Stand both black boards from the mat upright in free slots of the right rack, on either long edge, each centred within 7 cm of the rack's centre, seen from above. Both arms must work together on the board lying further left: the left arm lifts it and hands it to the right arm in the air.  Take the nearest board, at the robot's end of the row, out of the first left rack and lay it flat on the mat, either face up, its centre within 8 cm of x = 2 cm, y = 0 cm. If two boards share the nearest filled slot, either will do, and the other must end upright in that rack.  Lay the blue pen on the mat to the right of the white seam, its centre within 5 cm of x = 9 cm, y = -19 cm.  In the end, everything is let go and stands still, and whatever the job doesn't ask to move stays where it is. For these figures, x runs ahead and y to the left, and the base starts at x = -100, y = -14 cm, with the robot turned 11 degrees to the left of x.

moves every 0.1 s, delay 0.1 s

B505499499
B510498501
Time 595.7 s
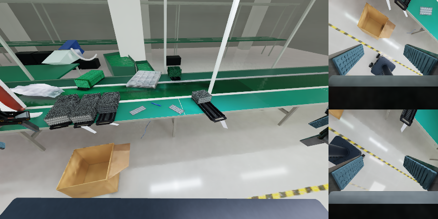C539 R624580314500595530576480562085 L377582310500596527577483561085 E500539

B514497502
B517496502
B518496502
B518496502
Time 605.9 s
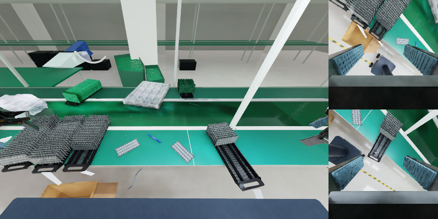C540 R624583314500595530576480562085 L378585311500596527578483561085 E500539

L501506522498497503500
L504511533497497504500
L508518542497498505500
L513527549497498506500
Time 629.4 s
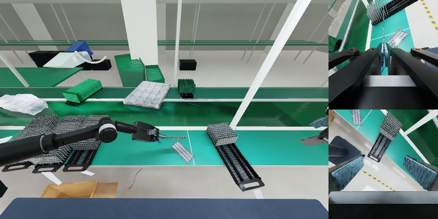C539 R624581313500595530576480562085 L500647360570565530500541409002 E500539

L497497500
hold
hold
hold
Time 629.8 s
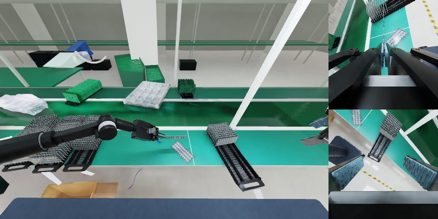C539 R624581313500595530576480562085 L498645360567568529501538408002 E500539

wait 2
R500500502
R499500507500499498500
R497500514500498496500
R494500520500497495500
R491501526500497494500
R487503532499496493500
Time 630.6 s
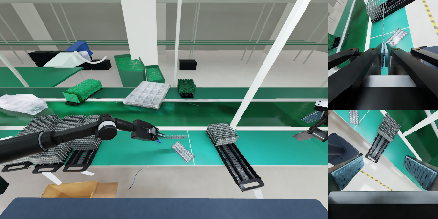C539 R622581320505595531573476564085 L498645360567568529501538408002 E500539

R481506537499494492500
R474509541500492491500
R466513543500490491500
R459518543500489492500
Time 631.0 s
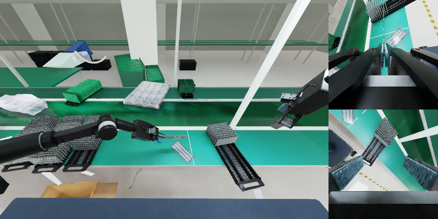C539 R613584336513594531563468571085 L498645360567568529501538408002 E500539

R450524542500488492500
R442529539500487493500
R435535534500486494500
R428538528500485495500
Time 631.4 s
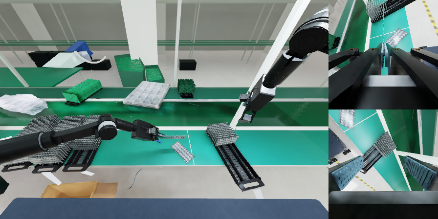C539 R591595354518592534545461581085 L498645360567568529501538408002 E500539

R423542519499484496500
R421544511499484498500
R421544503499484499500
R423542495499485500500
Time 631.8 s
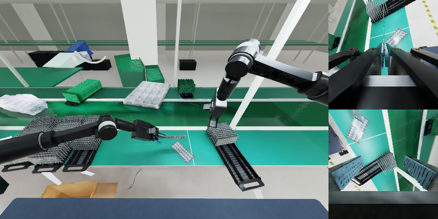C539 R559612362514592538524460589085 L498645360567568529501538408002 E500539

R426539489499487501500
R433534485499488502500
R443529483499490502500
R454522484499492502500
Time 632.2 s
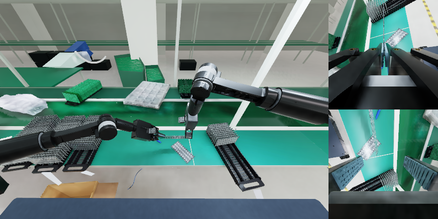C539 R529627358505592539507461592085 L498645360567568529501538408002 E500539

R466516487499494501500
R481509492499496500500
R493503496
hold
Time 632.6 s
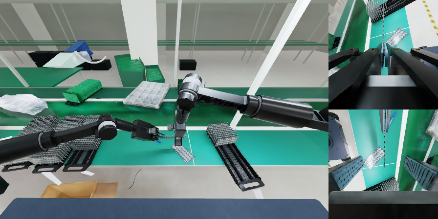C539 R517633354501593538500462593085 L498645360567568529501538408002 E500539

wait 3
R500513506
R500538516
R500543516
R500523506
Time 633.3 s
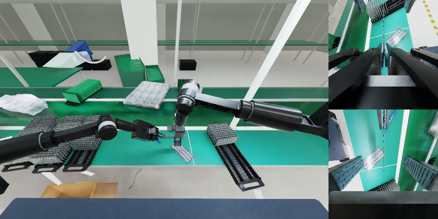C539 R517642358501593538500462593085 L498645360567568529501538408002 E500539

R500506500
hold
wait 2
R500500500500500501460
R500499500500500501460
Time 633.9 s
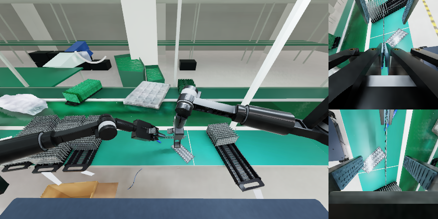C539 R517646359500593537500463593081 L498645360567568529501538408002 E500539

R500500500500501500460
R500500500500500500460
R500500500500500500464
R500500500500500500478
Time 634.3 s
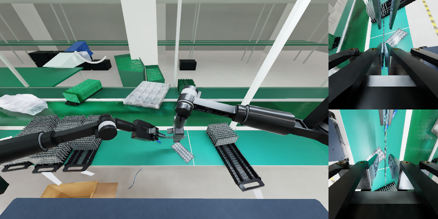C539 R517646359500593537500463593022 L498645360567568529501538408002 E500539

hold
hold
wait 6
L500500500500500500517
L500500500500500500517
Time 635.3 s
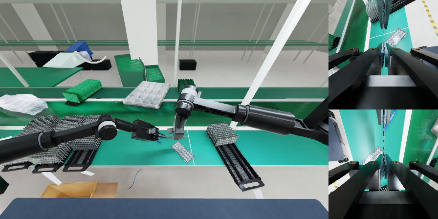C539 R517646360500593538500462593001 L498645359567569529501538408003 E500539

L499500500500500500515
L500500500500500500505
hold
hold
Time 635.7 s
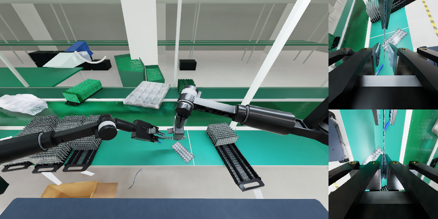C539 R517646359500593537501463593000 L498645359567569529501538407016 E500539

hold
L488488495500500500509
L477476490500500500509
L474469491500500500511
L476468492500500500507
L478467493500500500509
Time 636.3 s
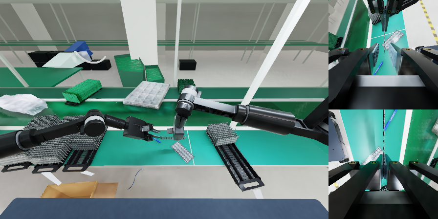C539 R517646359500593537501463593000 L490635356567568528501538407025 E500539

L478467492500500500507
L487480496501499500505
L497495500
hold
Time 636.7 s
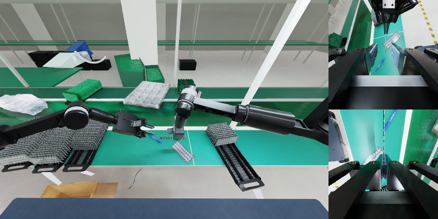C539 R517646359500593537501463593000 L483624353567568529501538408030 E500539

hold
hold
R513501501499500498500
R546505501494500494500
R581508497488500490500
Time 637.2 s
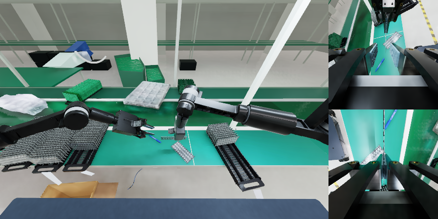C539 R522647359502594535498465594000 L483624353567568529501538408030 E500539

R600508489484499489500
R602505482482499491500
R584502478484500495500
R552500484490500498500
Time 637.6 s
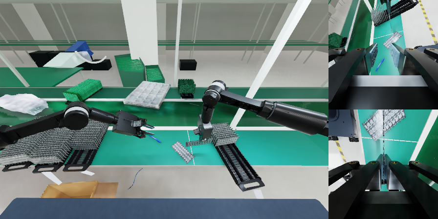C539 R561649353516598513492488599000 L483624353567568529501538408030 E500539

R520499494496500499500
R504500499
hold
hold
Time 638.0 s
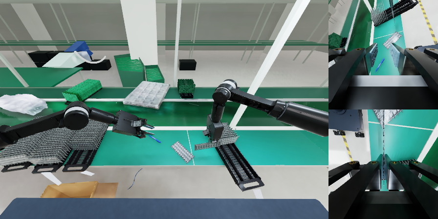C539 R570649350517598507491495599000 L483624353567568529501538408030 E500539

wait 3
R505500501499500501500
R518502504498499502500
R535504507497498503500
R550506508496498505500
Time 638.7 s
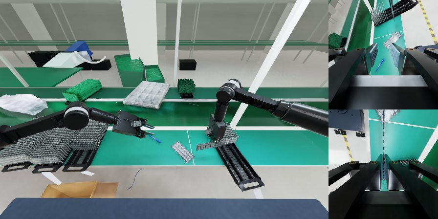C539 R575650351515599505489497599000 L483624353567568529501538408030 E500539

R560506508496498506500
R566506506497499506500
R565505502498499506500
R559504499499499506500
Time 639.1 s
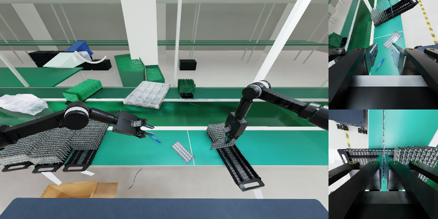C539 R601652354506600500484501599000 L483624353567568529501538408030 E500539

R547502498500500505500
R529501498
R511501499
R502500499
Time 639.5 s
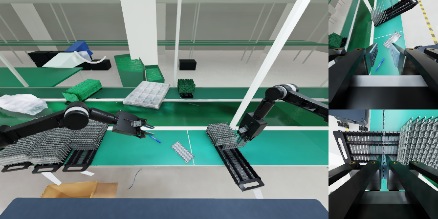C539 R617653353501600500483500599000 L483624353567568529501538408030 E500539

hold
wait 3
R499507505
R498519514
R498522514
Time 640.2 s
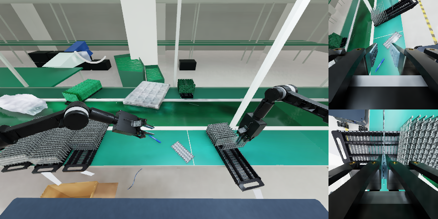C539 R617654354500600500483500599000 L483624353567568529501538408030 E500539

R499512506
R499503500
R500500500
hold
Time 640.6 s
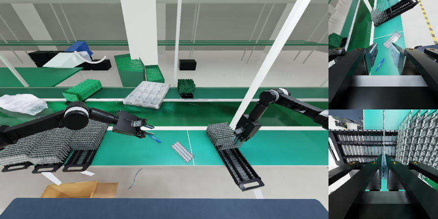C539 R616660357500600500483500599000 L483624353567568529501538408030 E500539

hold
R500500501
R501500502
R501501502
hold
R500501502
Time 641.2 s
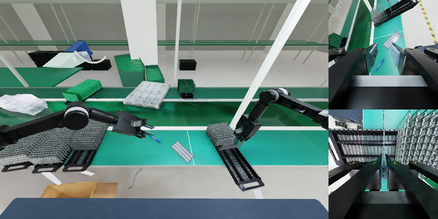C539 R617660358500600500483500599001 L483624353567568529501538408030 E500539

R501501503
R501500502500501500500
R500500502
R500501501
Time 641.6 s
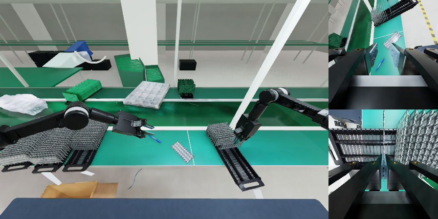C539 R617660359500600500484500599001 L483624353567568529501538408030 E500539

R500502500
R500503500
R500503500
R500502500
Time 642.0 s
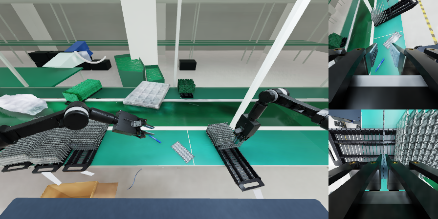C539 R617661359500600500484500599001 L483624353567568529501538408030 E500539

R500502500
R500503500
R500503501
R500502501
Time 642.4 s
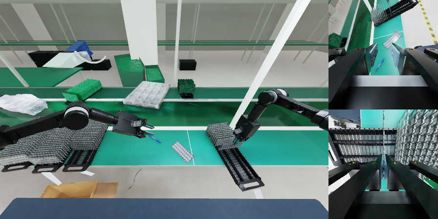C539 R617662359500600500484500599001 L483624353567568529501538408030 E500539

R500502500
R500502500
R500502500
R500503500
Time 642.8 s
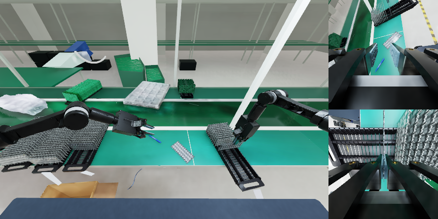C539 R617662359500600500484500599001 L483624353567568529501538408030 E500539

R500503500
R500502500
R500502501
R500503501
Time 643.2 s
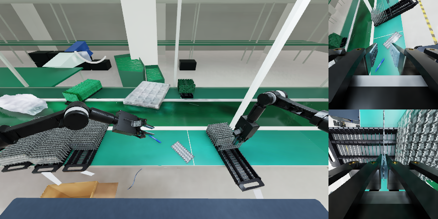C539 R617664359500600500484500599001 L483625353567568529501538408030 E500539

R500503500
hold
hold
R500502500
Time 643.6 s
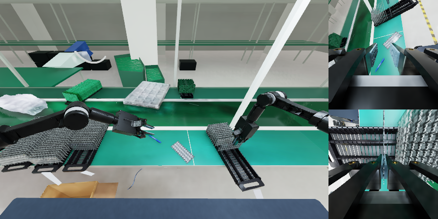C539 R617664359500600500484500599001 L483625353567568529501538408030 E500539

R500503500
R500502500
R500502500
R500503500
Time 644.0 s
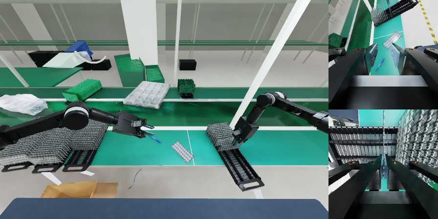C539 R617665359500600500484500599001 L483624353567568529501538408030 E500539

R500503500
R500502500
R500502500
R500500500
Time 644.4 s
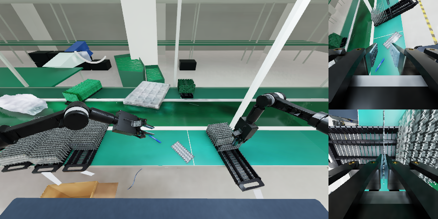C539 R617666359500600500484500599001 L483625353567568529501538408030 E500539

R500500500
hold
hold
R500500500500500500514
R500500500500500500512
R500501500500500500510
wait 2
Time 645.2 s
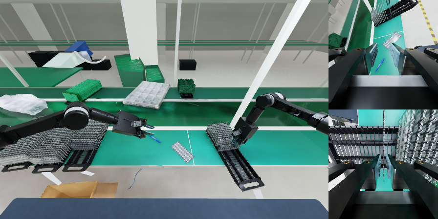C539 R617666359500600500484500599011 L483625353567568529501538408030 E500539

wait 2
R500488500
R500476500
R500470501500500500519
R500468501500500500519
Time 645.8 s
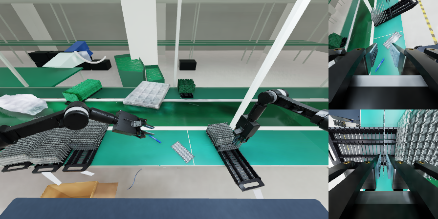C539 R617662359501600500484500599011 L483625353567568529501538408030 E500539

R500462501500500500540
R500457501500500500540
R500474502501500500540
R500493501501500500528
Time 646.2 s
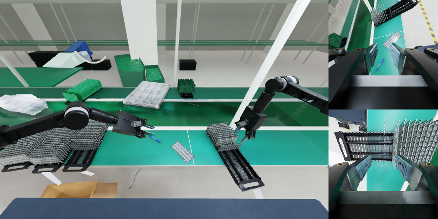C539 R617645359501600500484500599062 L483625353567568529501538408030 E500539

R500500499500500500516
R500500500500500500507
hold
hold
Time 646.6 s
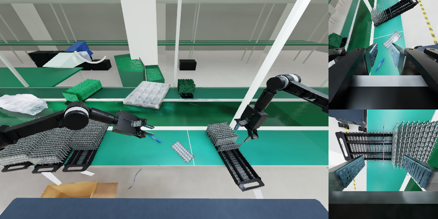C539 R617644359501600500484500599082 L483625353567568529501538408030 E500539

hold
L491507505499500503500
L466525516498498509500
L435545526496496517500
L406559528492494523500
L383565522489493527500
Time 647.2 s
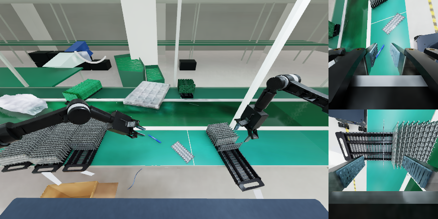C539 R617644359501600500484500599082 L463638361552581528498534406030 E500539

L372562509486492528500
L372552493483492526500
L386539482483493522500
L413525478486495517500
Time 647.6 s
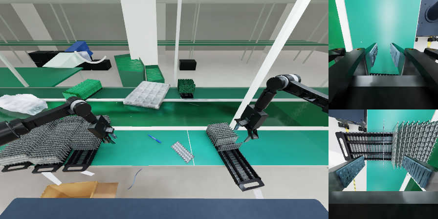C539 R617644359501600500484500599082 L415661364517597514498515401030 E500539

L447512484491497510500
L481504494497499504500
L498501499
hold
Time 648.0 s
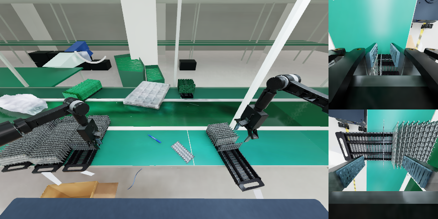C539 R617644359501600500484500599082 L390668357500600501502501400030 E500539

hold
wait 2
R495502501500499499500
R481506503499496497500
R464512504497492495500
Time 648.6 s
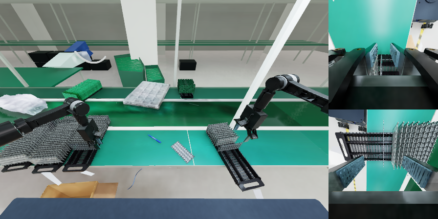C539 R617644359501600500484500599082 L390668357500600501502501400030 E500539

R450516503497490494500
R439518501497488493500
R438517498497487493500
R440515495498487494500
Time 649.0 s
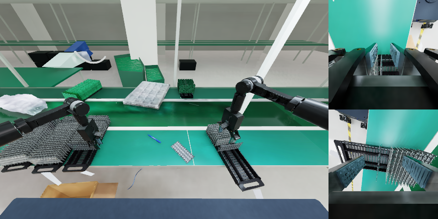C539 R593651361511599496468507595082 L390668357500600501502501400030 E500539

R450512493499490495500
R470507495500494497500
R488503498
R498500499
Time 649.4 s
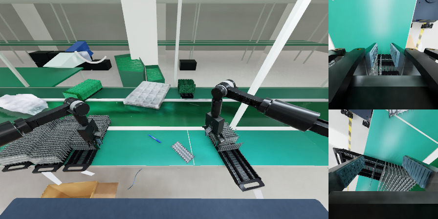C539 R577655359518598497458511590082 L391668357500600501502501400030 E500539

hold
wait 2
R494503501500499499500
R479509504502497497500
R459517505505494496500
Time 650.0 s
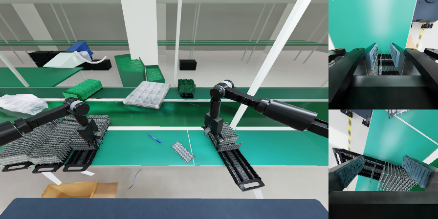C539 R575656359519598498457511590082 L391668357500600501502501400030 E500539

R441522503506491496500
R429523498507489496500
R423520492508488497500
R426516489507489498500
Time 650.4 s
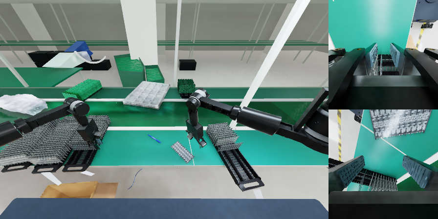C539 R549665360525596510446505584082 L391668357500600501502501400030 E500539

R437511487506491499500
R461506489504494500500
R484502495501497500500
R497500499
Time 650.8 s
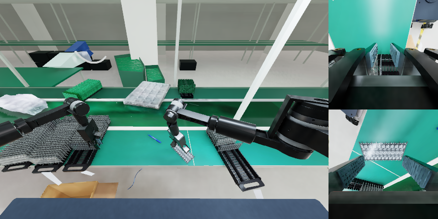C539 R527669356524595520437500578082 L390668357500600501502501400030 E500539

hold
hold
hold
R503505507
R511518522500500501500
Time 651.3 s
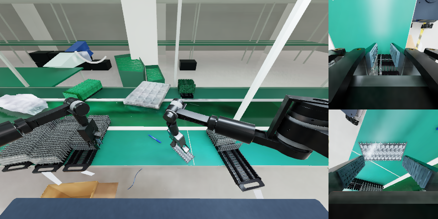C539 R527669356524595520437500578082 L391668357500600501502501400030 E500539

R523530537
R533536543
R536534537
R527523523
